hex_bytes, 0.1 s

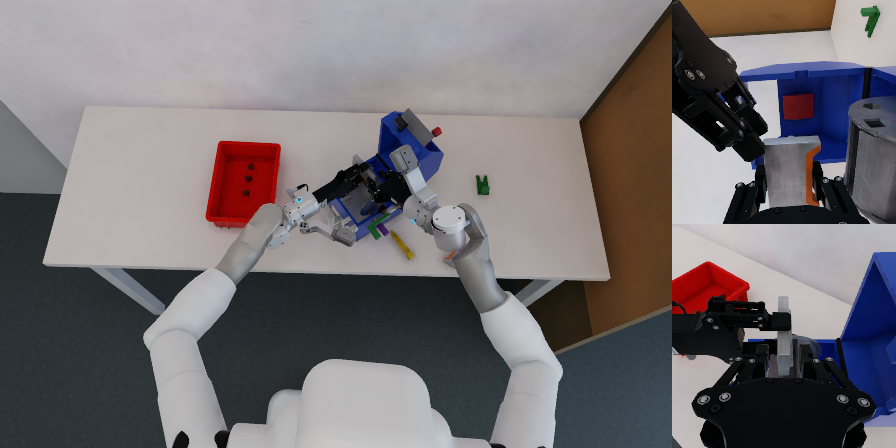R 102 1024 563, -50 50 71, 82 0 57, 27. L 74 1053 594, 82 0 57, 0 100 0, 41. Camera 1267, 1 92 40, 100 -1 0

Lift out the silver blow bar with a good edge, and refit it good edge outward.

8078088588008008009CB800800800800800800FFF
